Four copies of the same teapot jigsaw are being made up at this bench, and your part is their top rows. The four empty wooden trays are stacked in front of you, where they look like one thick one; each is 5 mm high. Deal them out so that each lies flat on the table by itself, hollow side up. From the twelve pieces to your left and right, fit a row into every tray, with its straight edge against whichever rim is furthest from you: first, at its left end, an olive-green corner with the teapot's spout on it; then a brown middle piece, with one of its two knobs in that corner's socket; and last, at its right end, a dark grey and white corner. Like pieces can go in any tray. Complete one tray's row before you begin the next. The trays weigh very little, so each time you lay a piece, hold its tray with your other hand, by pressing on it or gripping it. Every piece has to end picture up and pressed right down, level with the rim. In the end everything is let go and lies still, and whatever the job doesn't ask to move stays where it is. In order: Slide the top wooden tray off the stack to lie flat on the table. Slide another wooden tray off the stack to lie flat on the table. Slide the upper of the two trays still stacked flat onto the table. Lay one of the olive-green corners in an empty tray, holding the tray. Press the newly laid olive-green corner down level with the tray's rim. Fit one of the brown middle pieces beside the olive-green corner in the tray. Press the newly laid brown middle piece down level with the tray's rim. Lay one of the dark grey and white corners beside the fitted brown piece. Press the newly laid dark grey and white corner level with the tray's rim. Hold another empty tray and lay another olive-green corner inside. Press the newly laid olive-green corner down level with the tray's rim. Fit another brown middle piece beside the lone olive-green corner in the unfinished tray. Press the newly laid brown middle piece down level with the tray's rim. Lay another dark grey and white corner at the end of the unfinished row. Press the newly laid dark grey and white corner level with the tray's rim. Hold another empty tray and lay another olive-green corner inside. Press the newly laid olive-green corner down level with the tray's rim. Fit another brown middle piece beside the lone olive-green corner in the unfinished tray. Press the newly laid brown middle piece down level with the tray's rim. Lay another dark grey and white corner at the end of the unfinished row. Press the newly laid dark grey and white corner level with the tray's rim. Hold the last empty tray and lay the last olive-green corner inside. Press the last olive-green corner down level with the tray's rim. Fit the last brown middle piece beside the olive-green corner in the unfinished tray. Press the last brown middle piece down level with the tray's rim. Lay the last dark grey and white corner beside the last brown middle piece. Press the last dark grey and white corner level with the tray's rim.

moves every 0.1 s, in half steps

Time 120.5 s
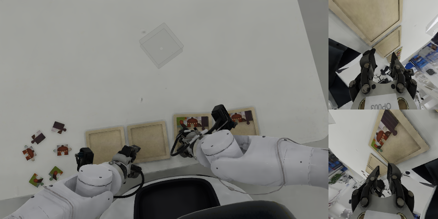C576 R512836313462587533551549430020e604745275 L478836303531585543515451586041e408736235

R469502464516472511495e508506487 L428502482482466501500
R467504466516472511495e506508487 L430502482482468501500
R470510463516472511495 L430500482482466501500
R473514465516470511495 L430500482484466501500e483494467
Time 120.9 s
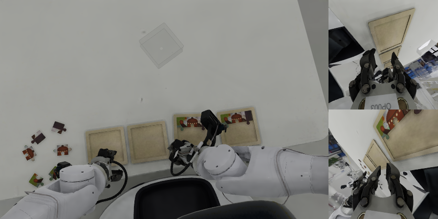C576 R505837308448578535559563449013e604746274 L464836299520590538492463593041e403733230

R475518467516470511495 L432502483484468499500e485494467
R482518477515476509500 L430504480482466499500
R485518481511482506500 L428502484482466501500
R492514488506490503500 L428502484484466501500
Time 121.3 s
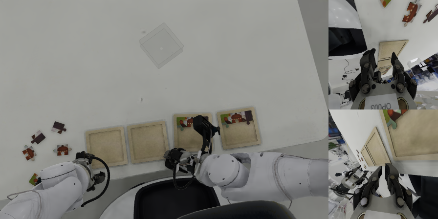C576 R502840305438571534562570466008e603747274 L450836296512595530468475592041e401731225

R495512491 L426502484484466501500
R497506493 L426504484482466501500
R495504493 L425502486482466501500
R495502493 L423506485484466501500
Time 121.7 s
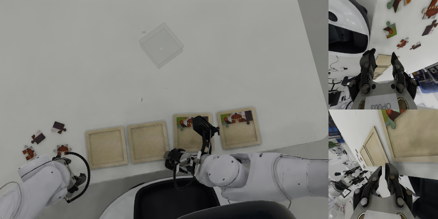C576 R501841305438571534563570466008e603747274 L436836293506598519446487583041e399729224

R497500493 L423512485484466501500
R497500493 L425516486484466501500
R497500493 L433514487484470501500
R497500495 L455510490490480500500e505510495
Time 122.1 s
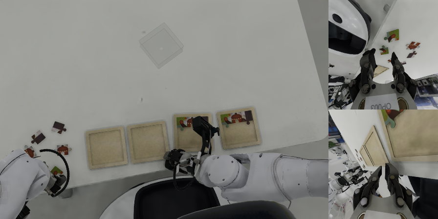C576 R501841304438571534563570466008e603747273 L422838290503600509429495570041e398729223

R497500495 L466508496492482501500e507512497
L471512489490480498500
L471512491490482498500
L475510492492486501500
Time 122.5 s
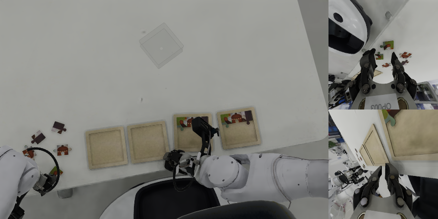C576 R501841304438571533562570466008e603747273 L416840288502600503420500560041e399730223

L488504498496494501500
L492504501498494500500
L490506498496492499500
L486508498494490501500
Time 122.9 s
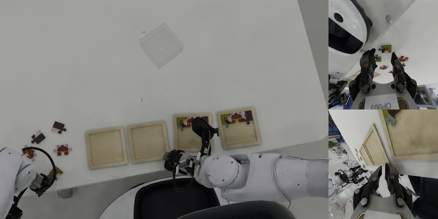C576 R501841304438571533562570466008e603747273 L413841287502600500417502556041e400731224

L488508498494490499500
L492506501498494500500
L496508499
L500510500
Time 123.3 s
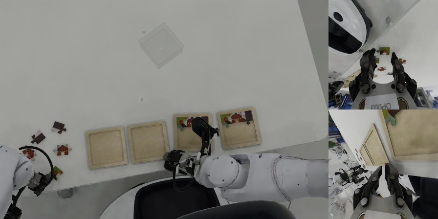C576 R501841304438571533562570466008e603747273 L412842288502600499415502552041e401732225

L500508498
L500504498
L501504496
L501504496
L501504496
L503502496
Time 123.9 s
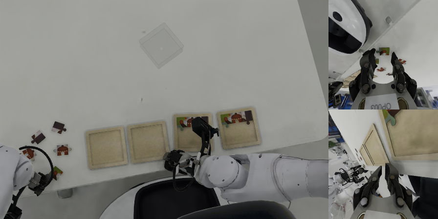C576 R501841304438571533562570466008e603747273 L412843288502600499415502552041e401732225

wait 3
R500502502 L502504498
R500506502 L503508496
R502510502 L501508496
R502512502 L498508498
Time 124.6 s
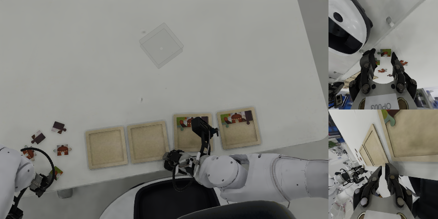C576 R501842304438571533562571466008e602748273 L412844287502600498415503553041e401732225

R502510500 L498508500
R502510500 L500508500
R502506500 L498504500
R502504500
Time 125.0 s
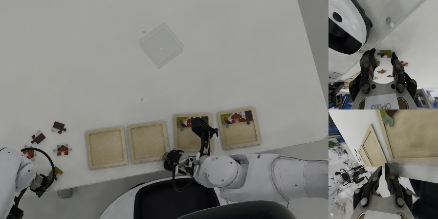C576 R501843304438571533562571466007e601748273 L412845287502600498415503553041e402733226

R502504500
R502504500
R504504501
R504504501
R504504501
R504502501
R504502501
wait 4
L500502500500498500495
L500502500500498500495
L498502500500498500495
L498502500500498500495
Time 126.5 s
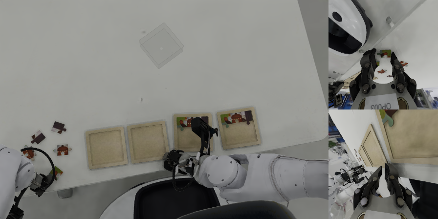C576 R501843304438571533562571466006e601748273 L412845287502600499415503552038e402733226

L498502498500500500495
L498502498500500500495
L498502498498500500495
L498502498498500500495
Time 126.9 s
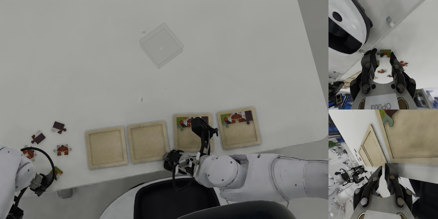C576 R501843304438571533562571466006e601748273 L412845287503600498415503552034e402733226

L498502498500498500495
L498494498500498502508
L498486498
L521480510500508500500
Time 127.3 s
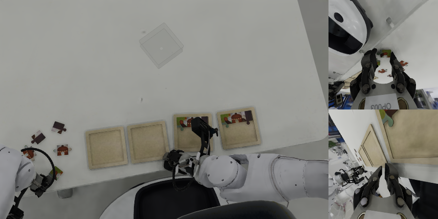C576 R501843304438571533562571466006e601748273 L413843287502600497415503553034e402733226

L539476521500514500500
L560478532502520498500
L565482535502524498500
L569482534500524498500
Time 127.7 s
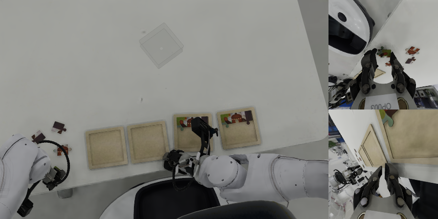C576 R501843304438571533562571466006e601748273 L424840292502600497424503564034e403734229

L545488524502514498500
L544492526502514500500
L552496527500520502500
L571494536500524498500
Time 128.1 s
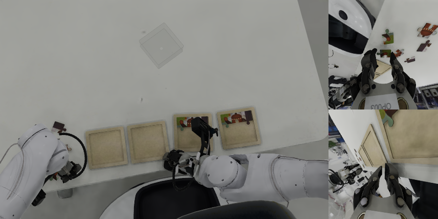C576 R501843304438571533562571466006e601748273 L435838296501600497433503574034e407736234

L541496523500514498500
L541496523502514500500e524516516
L550498527502520502500e533522524
L574498533500522498500
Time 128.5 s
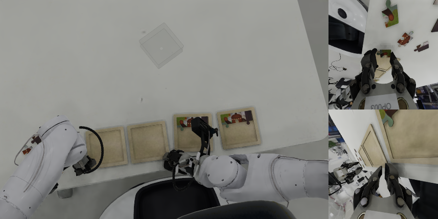C576 R501843304438571533562571466006e601748273 L445838301501600497444503583034e413739239

L541498523500512498500
L541498523500514500500
L550500527500520502500
L571498534502524498500
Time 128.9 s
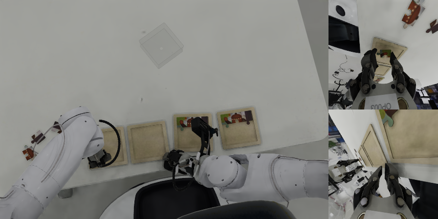C576 R501843304438571533562571466006e601748273 L456838306501600497455503589034e419741245

L541498523502514500500
L539498523500512500500
L550500529500518500500
L567496536500524500500
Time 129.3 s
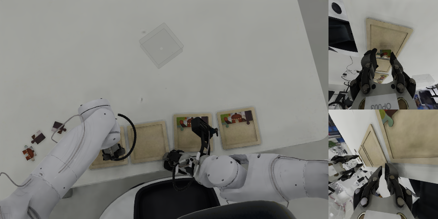C576 R501843304438571533562571466006e601748273 L466838310501600497467503594034e426742251

L543498521500514500500
L537502522502512500500
L537508522502514500500
L545504522500514500500
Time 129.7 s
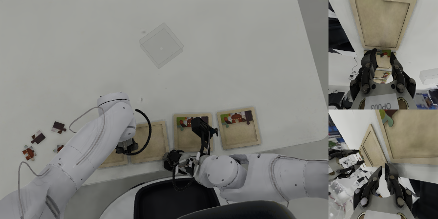C576 R501843304438571533562571466006e601748273 L474839314501600497477503597034e434742256

L532502517500512500500
L526504516500508500500
L518506513500506500500
L516504511502506500500
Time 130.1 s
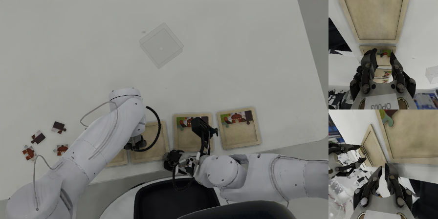C576 R501843304438571533562571466006e601748273 L480841317501600497484503599034e440742259

L511504510502504502500
L513504508500504500500
L507500505
L499502504
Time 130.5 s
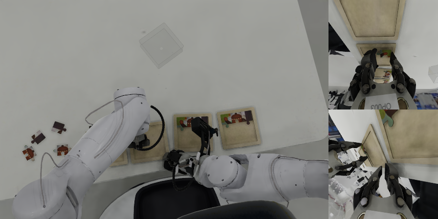C576 R501843304438571533562571466006e601748273 L482841318501600497486503599034e443742260

L497508504e504488513
L497508504e504488513
L493504507
L497502504
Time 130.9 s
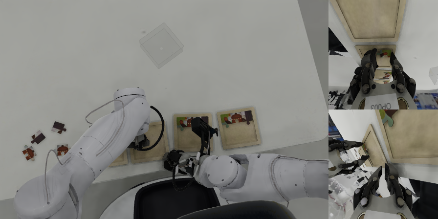C576 R501843304438571533562571466006e601748273 L482843318501600497486503599034e443741262

hold
hold
hold
R500502500 L500500502500500500514
R500504500 L500500502500500500507
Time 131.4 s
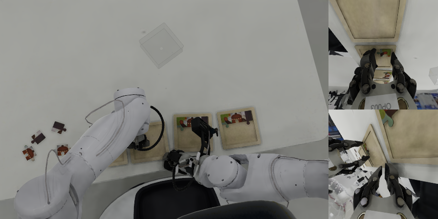C576 R501843304438571533562571466006e601748273 L482843318500600497486503599041e443741262

R500504500
hold
L500492502
L499486504
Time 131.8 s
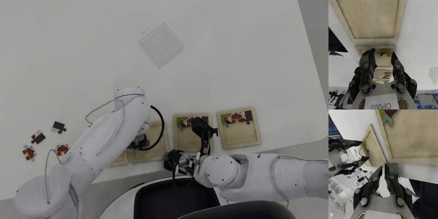C576 R501843304438571533562571466006e601748273 L481842318500600497486503599042e443740262

L501488484492500499500
L500494465482500497500
L500502476488500498500
L497508491e501492508
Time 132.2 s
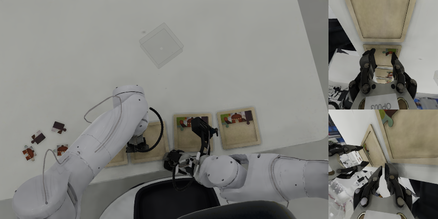C576 R501843304438571533562571466006e601748273 L482842313502599489486511598042e443740262

L500510498e503490509
L495508503
L497506504
L502504502
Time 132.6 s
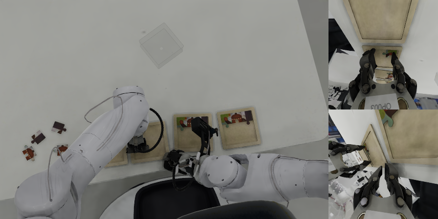C576 R501843304438571533562571466006e601748273 L481843314501599489486511598041e443739263

L499504506
L498504510
L493504505
L488504500e495488507
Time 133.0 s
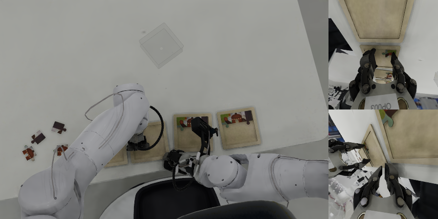C576 R501843304437571533562571466006e601748273 L482843315502599489487511599040e445739264

L484502499e490488509
L480502499
L479500503
L485496508
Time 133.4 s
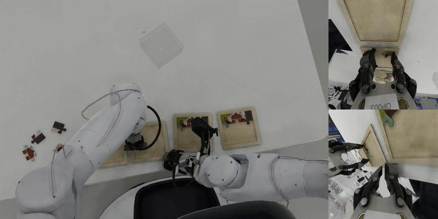C576 R501843304437571533562571466006e601748273 L479843316502599489487511599040e444737265

L487496508
L492494509
R500502498 L497490508
L498488510
